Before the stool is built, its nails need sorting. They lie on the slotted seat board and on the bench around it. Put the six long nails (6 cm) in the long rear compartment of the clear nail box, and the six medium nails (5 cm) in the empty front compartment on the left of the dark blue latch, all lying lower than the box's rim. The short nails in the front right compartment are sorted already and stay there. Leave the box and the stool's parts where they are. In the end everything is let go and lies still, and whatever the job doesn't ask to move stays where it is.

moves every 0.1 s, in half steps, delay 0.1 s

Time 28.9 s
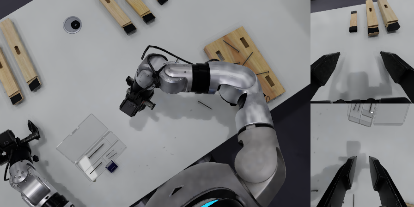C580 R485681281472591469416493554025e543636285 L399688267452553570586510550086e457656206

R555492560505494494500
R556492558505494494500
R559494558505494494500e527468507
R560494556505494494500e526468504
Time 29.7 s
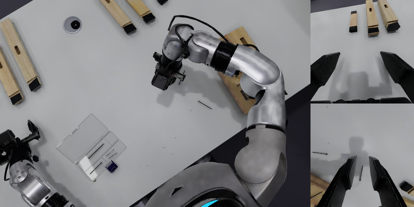C580 R507682298486595471410499543025e552630286 L399688267452553570586510550086e457656206

R541502532504498498500
R540508529504500498500e510484500
R544510532505500496500e509482501
R531504522
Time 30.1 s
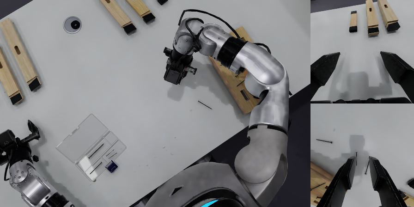C580 R514683302490596473408502539025e554629286 L399688267452553570586510550086e457656206

R520506517
R516508519
R514510518502506501500
R513510517
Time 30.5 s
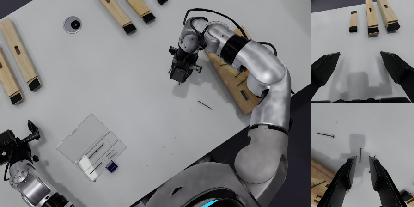C580 R518686303492596473407502537025e554628286 L399688267452553570586510550086e457656206

R513508517503504500500
R515508516
R515508516
R514506515
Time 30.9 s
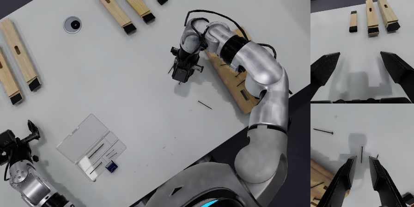C580 R519688304492596473407503537025e553629286 L399688267452553570586510550086e457656206

R508500513e496490502
R506496512e498488503
R505494511
R505494511502506501500
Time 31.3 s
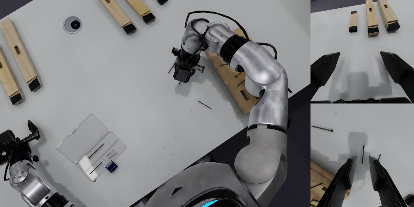C580 R520690304493596473407503536025e553629286 L399688267452553570586510550086e457656206

R503492512502506501500
R500492510
R500494507
R499496504
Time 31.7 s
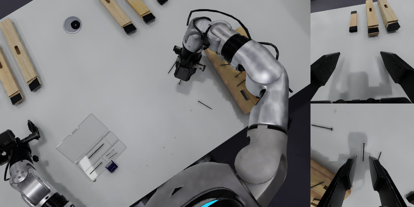C580 R521689306492596474408503538025e553629286 L399688267452553570586510550086e457656206

hold
hold
hold
hold
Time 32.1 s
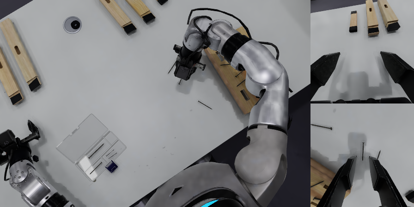C580 R521689306492596474408502538025e553629286 L399688267452553570586510550086e457656206

R496510495501502498494
R493522490501502498494
R497528490501502498491
R502528494500500497494
R504524498
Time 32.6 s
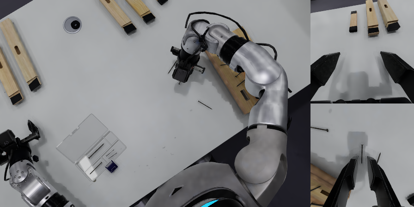C580 R519691305491596474408502540016e553630286 L399688267452553570586510550086e457656206

R506524499
R507518500501500498495
R506512499501500498495
R506508499501500498493
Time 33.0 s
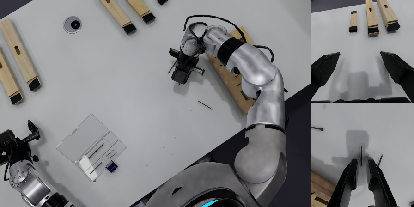C580 R519694305491596474408502540011e551631286 L399688267452553570586510550086e457656206

R507506497500500497494
R507506497500500497495
R507506497
R507506497
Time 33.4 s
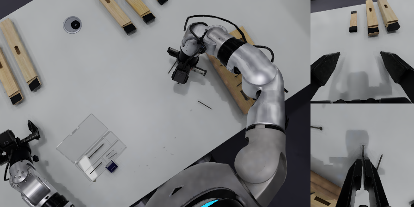C580 R519694305491596475408502540001e552631286 L399688267452553570586510550086e457656206

R504506498
R504506498
R491466491498500499504
R479424482
R474432481
R474460488
R484486495
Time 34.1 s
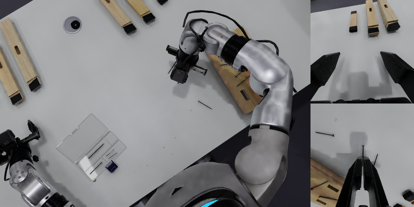C580 R518687303493596475408504540001e554627286 L399688267452553570586510550086e457656206

R486486502
R486486502
R486488502
R490490503
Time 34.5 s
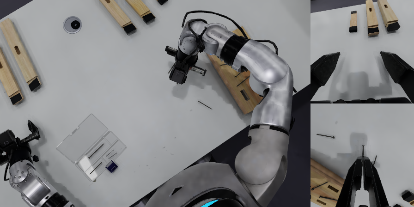C580 R518686303493596474408504540001e554627286 L399688267452553570586510550086e457656206

R493494503
R496496502
hold
hold
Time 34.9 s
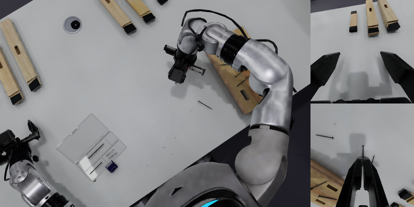C580 R517685303492596474408503540001e554626287 L399688267452553570586510550086e457656206

hold
R478486489502504501500
R458474477500506503500
R441474465499508504500
R437482461499510504500
R433490456499510504500
